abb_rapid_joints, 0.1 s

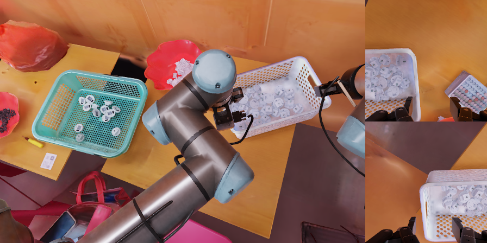R joints 66 -66 76 -117 -69 -48, 758 -304 187, 40 22 -89, -47 88 1, 58. L joints 53 -72 77 -102 -77 -64, 638 -10 191, 23 12 -97, -47 88 0, 59. Camera 331 -132 865, 32 27 -91, 28 -94 -18
T_ROB_R: MoveAbsJ [66.3,-66.3,75.5,-116.7,-69.1,-48.1], vmax, fine, tool0;
T_ROB_R: g_MoveTo 57.9;
T_ROB_L: MoveAbsJ [53.4,-72.3,77.3,-101.5,-76.6,-63.6], vmax, fine, tool0;
T_ROB_L: g_MoveTo 59.1;

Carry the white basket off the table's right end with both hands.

T_ROB_R: MoveAbsJ [67.8,-59.3,70.1,-118.0,-69.0,-48.8], vmax, fine, tool0;
T_ROB_R: g_MoveTo 57.1;
T_ROB_L: MoveAbsJ [53.4,-66.5,74.2,-103.5,-77.1,-65.8], vmax, fine, tool0;
T_ROB_L: g_MoveTo 57.1;
